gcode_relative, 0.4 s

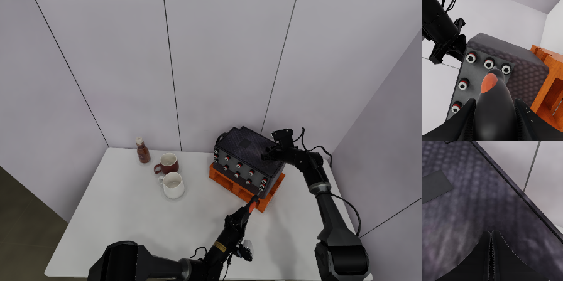R 492 -209 265, 71 30 -64, 39 -92 -1, 0. L 251 -109 191, 84 -54 2, -17 -29 -94, 32. Camera -66 8 901, 68 2 -74, 6 -100 3

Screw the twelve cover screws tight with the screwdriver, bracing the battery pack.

T1 G91 G1 X0.0 Y0.1 Z-0.6 A0.0 B0.0 C-0.3 S0.0
T2 G91 G1 X5.6 Y8.2 Z26.3 A-32.1 B17.5 C-9.1 S0.0
